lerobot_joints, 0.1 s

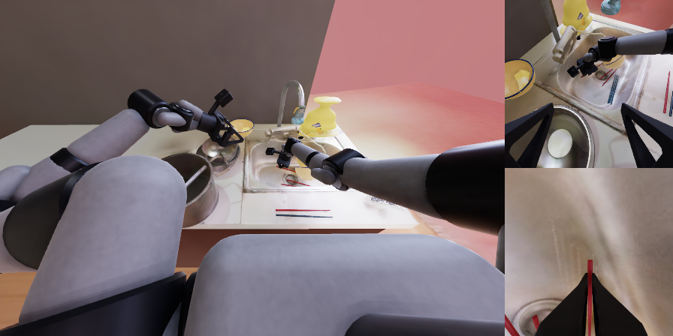R joints -40 -6 -18 -36 -47 29 -55, 650 -109 -136, 18 11 -98, 92 -38 13, 5. L joints -15 69 3 -139 58 47 -36, 501 120 184, 38 -72 -57, -88 -47 0, 89. Torso joints 628. Base. Camera 63 60 459, 69 0 -72, 0 -100 0
{"right_j1.pos": -39.6, "right_j2.pos": -6.0, "right_j3.pos": -18.3, "right_j4.pos": -35.8, "right_j5.pos": -47.3, "right_j6.pos": 28.7, "right_j7.pos": -55.4, "right_grip.pos": 6, "left_j1.pos": -15.3, "left_j2.pos": 68.7, "left_j3.pos": 3.1, "left_j4.pos": -138.7, "left_j5.pos": 57.6, "left_j6.pos": 47.2, "left_j7.pos": -36.0, "left_grip.pos": 99, "t1.pos": 627.8, "forward.pos": 0.0, "left.pos": 0.0, "turn_left.pos": 0.0}

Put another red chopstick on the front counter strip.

{"right_j1.pos": -39.8, "right_j2.pos": -5.9, "right_j3.pos": -18.8, "right_j4.pos": -35.7, "right_j5.pos": -46.6, "right_j6.pos": 28.7, "right_j7.pos": -55.3, "right_grip.pos": 0, "left_j1.pos": -15.3, "left_j2.pos": 68.7, "left_j3.pos": 3.1, "left_j4.pos": -138.7, "left_j5.pos": 57.6, "left_j6.pos": 47.2, "left_j7.pos": -36.0, "left_grip.pos": 99, "t1.pos": 627.8, "forward.pos": 0.0, "left.pos": 0.0, "turn_left.pos": 0.0}
